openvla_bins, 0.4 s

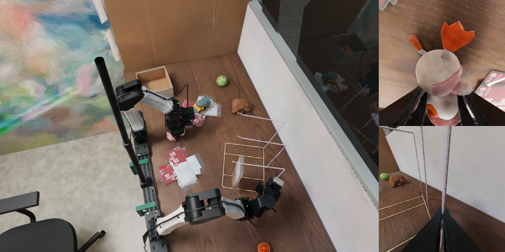R 385 242 1133, 60 -58 55, 79 53 -31, 3. L -78 45 1401, -2 54 84, 46 76 -47, 43. Camera 1240, 0 -52 -85

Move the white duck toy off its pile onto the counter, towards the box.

128 128 128 128 128 128 0 128 128 128 128 128 128 90
